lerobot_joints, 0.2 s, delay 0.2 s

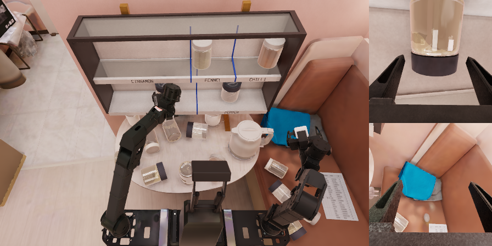R joints -35 78 -19 -49 20 -32, 316 -473 516, 93 -27 -24, -12 -86 50, 99. L joints -30 122 -110 16 34 160, 528 125 566, 90 14 -42, -15 99 -1, 94. Camera -173 23 1320, 57 1 -82, -1 -100 -3
{"right_j1.pos": -34.7, "right_j2.pos": 78.2, "right_j3.pos": -19.5, "right_j4.pos": -48.6, "right_j5.pos": 19.7, "right_j6.pos": -32.5, "right_grip.pos": 99, "left_j1.pos": -29.7, "left_j2.pos": 121.5, "left_j3.pos": -110.0, "left_j4.pos": 15.8, "left_j5.pos": 34.5, "left_j6.pos": 159.6, "left_grip.pos": 95}

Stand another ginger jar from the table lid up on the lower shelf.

{"right_j1.pos": -39.4, "right_j2.pos": 83.5, "right_j3.pos": -15.0, "right_j4.pos": -49.9, "right_j5.pos": 23.0, "right_j6.pos": -42.7, "right_grip.pos": 100, "left_j1.pos": -34.1, "left_j2.pos": 114.2, "left_j3.pos": -103.0, "left_j4.pos": 19.4, "left_j5.pos": 37.9, "left_j6.pos": 154.7, "left_grip.pos": 100}
